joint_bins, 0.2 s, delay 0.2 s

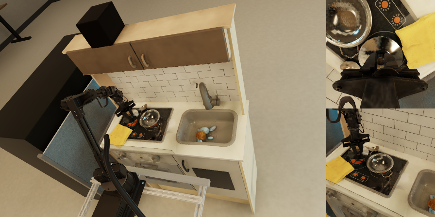R joints 22 27 11 2 50 -28, 325 132 132, 0 1 -100, -75 67 0, 15. Camera -192 -502 840, 55 46 -70, 30 -89 -35

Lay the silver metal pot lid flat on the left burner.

128 136 129 128 119 128 0
